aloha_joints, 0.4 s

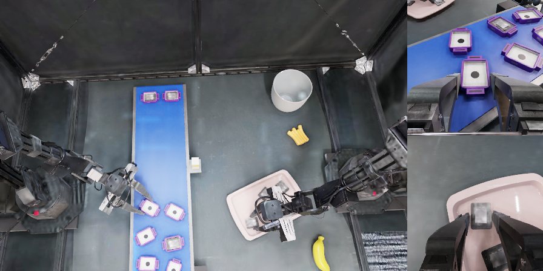R joints 25 3 64 26 -26 -11, -104 -137 16, -11 72 -68, 99 13 -3, 28. L joints 24 3 75 -118 51 168, -43 181 45, -46 -73 -51, -85 53 0, 37. Camera -238 21 1019, 39 -2 -92, -6 -100 0
[0.424, 0.050, 1.306, -2.052, 0.896, 2.929, 0.59, 0.431, 0.055, 1.111, 0.451, -0.449, -0.193, 0.44]

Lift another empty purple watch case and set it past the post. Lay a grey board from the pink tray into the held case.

[0.429, -0.100, 1.288, -1.918, 0.815, 2.723, 0.42, 0.417, -0.082, 1.097, 0.580, -0.310, -0.341, 0.35]
